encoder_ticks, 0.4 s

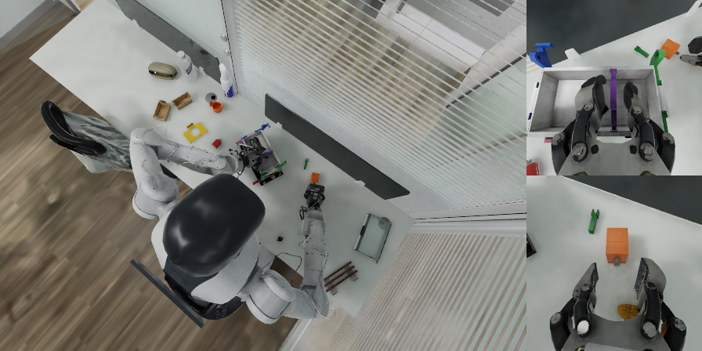R joints -72 -46 48 -91 -50 3 9, 487 -173 50, 78 43 -46, 49 -87 1, 57. L joints 47 -33 -16 -126 32 44 -15, 421 119 189, 80 -34 -49, -39 -92 0, 24. Camera 139 -96 1312, 17 13 -98, 63 -77 1
1224,1524,2592,1009,1484,2087,2155,57,2585,1677,1870,613,2414,2543,1877,24

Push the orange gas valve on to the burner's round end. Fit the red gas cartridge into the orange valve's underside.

1224,1524,2592,1009,1484,2087,2155,58,2607,1747,1865,541,2403,2555,1897,29
